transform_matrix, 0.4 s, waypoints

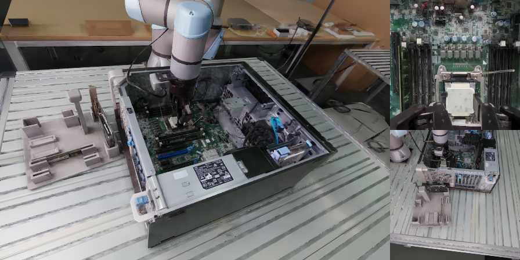R 333 -69 45, -1 1 -100, -100 0 1, 40. Camera 744 -279 491, -57 40 -72, 40 90 18
matrix: 0.000 -1.000 -0.012 0.333 -1.000 0.000 0.005 -0.069 -0.005 0.012 -1.000 0.045; gripper: 0.040

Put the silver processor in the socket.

matrix: 0.000 -1.000 -0.012 0.333 -1.000 0.000 0.006 -0.069 -0.006 0.012 -1.000 0.042; gripper: 0.000
